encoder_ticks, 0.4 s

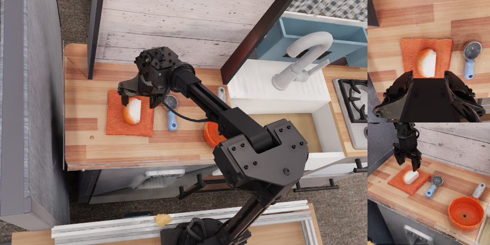R joints 19 15 19 1 55 23, 300 107 70, -1 0 -100, -7 -100 0, 47. Camera -7 250 700, 36 -33 -87, -10 -94 31
2265,2219,2269,2057,2676,2307,47

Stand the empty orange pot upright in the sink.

2040,2194,2273,2057,2694,2098,41
